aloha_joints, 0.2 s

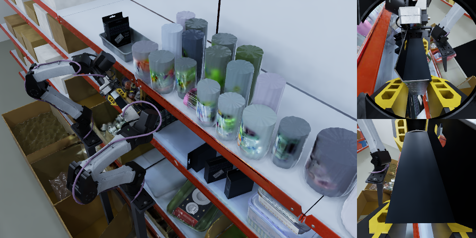R joints 10 29 32 -35 -59 -57, 138 -64 233, 29 92 -27, 87 -14 47, 31. L joints -34 48 60 -54 38 62, 126 22 281, 13 -83 -54, -88 16 -46, 31. Camera -344 -961 1118, 47 58 -67, 77 -63 0
[-0.598, 0.836, 1.041, -0.949, 0.658, 1.088, 0.32, 0.178, 0.499, 0.561, -0.618, -1.022, -0.993, 0.33]

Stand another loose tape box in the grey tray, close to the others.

[-0.600, 0.833, 1.040, -0.929, 0.663, 1.073, 0.00, 0.174, 0.502, 0.560, -0.623, -1.021, -1.005, 0.72]
